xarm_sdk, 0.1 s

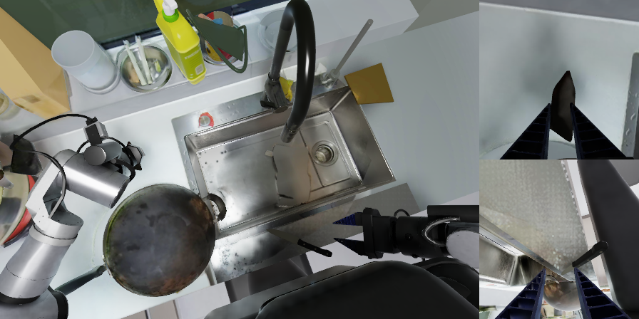R 79 -227 244, 19 52 -83, -94 35 0, 41. L 474 283 262, 45 7 -89, 15 -99 0, 29. Camera 217 22 937, 21 -7 -97, -32 -95 0
right.set_servo_cartesian([78.9, -226.7, 243.5, -179.9, 34.0, -110.3])
right.set_gripper_position(337)
left.set_servo_cartesian([474.2, 282.5, 261.8, 179.9, -26.8, 8.8])
left.set_gripper_position(235)

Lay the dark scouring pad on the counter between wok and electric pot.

right.set_servo_cartesian([57.0, -219.3, 241.3, -181.3, 35.4, -116.6])
right.set_gripper_position(347)
left.set_servo_cartesian([482.3, 309.7, 250.8, 179.6, -26.4, 17.9])
left.set_gripper_position(150)
